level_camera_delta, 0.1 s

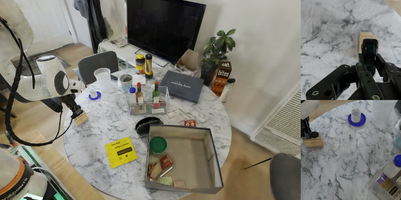R -412 643 541, 1 100 0, -82 0 58, 24. Camera 736, 1 70 71, 100 -1 0

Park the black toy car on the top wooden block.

R498503507500500500476
